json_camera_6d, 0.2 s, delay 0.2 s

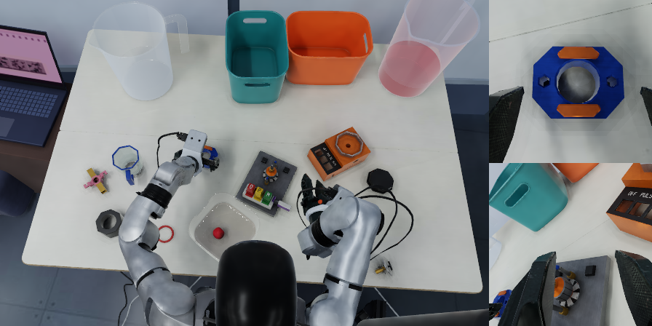R 169 45 936, -6 -77 63, 76 38 53, 42. L -117 -19 1038, 21 -24 95, 95 29 -13, 81. Camera 990, 1 -41 -91
{"right": {"position": [0.169, 0.045, 0.936], "rotation": [0.646, -0.512, -0.567, 0.761, 0.378, 0.527], "gripper": 0.042}, "left": {"position": [-0.117, -0.019, 1.038], "rotation": [0.246, -0.926, -0.285, 0.947, 0.292, -0.131], "gripper": 0.081}}

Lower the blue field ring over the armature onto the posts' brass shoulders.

{"right": {"position": [0.169, 0.045, 0.936], "rotation": [0.646, -0.512, -0.566, 0.761, 0.378, 0.527], "gripper": 0.042}, "left": {"position": [-0.116, -0.019, 1.062], "rotation": [0.257, -0.925, -0.280, 0.946, 0.300, -0.123], "gripper": 0.082}}
